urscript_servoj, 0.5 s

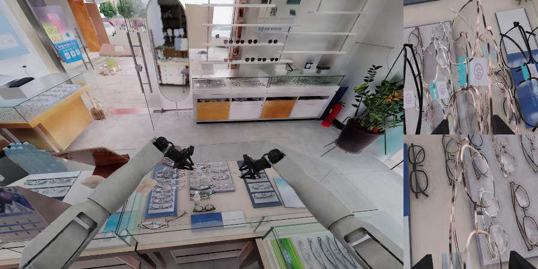R joints -30 -33 32 69 1 -8 73, 643 -176 20, 5 71 -70, 100 -7 0, 49. L joints 38 34 -43 -76 4 12 76, 634 109 92, -6 -70 -71, -100 9 0, 28. Torso joints -170. Base. Camera 153 60 713, 77 -1 -64, 0 -100 1
servoj([-0.5176, -0.5698, 0.5631, 1.2111, 0.0252, -0.1366, 1.2817]) # right
rq_move(115) # right
servoj([0.6662, 0.6012, -0.7447, -1.3229, 0.0707, 0.2142, 1.3292]) # left
rq_move(175) # left
set_torso([-0.170])
set_base([0.000, 0.000, 0.0000])

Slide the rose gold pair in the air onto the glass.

servoj([-0.5402, -0.5976, 0.5414, 1.3400, 0.0195, -0.2697, 1.3284]) # right
rq_move(113) # right
servoj([0.7045, 0.5037, -0.7796, -1.2830, 0.0389, 0.2752, 1.2902]) # left
rq_move(192) # left
set_base([0.000, 0.000, -0.0009])
